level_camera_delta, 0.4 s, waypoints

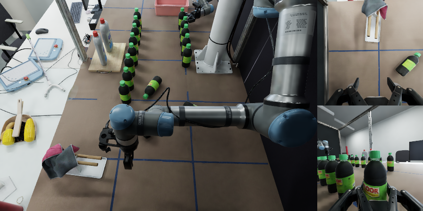R 198 904 1569, -88 8 -46, -46 6 89, 66. L -118 779 294, -2 100 -2, 4 2 100, 88. Camera 993, 0 81 58, 100 0 0

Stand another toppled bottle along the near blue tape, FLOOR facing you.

R510503493504495508460
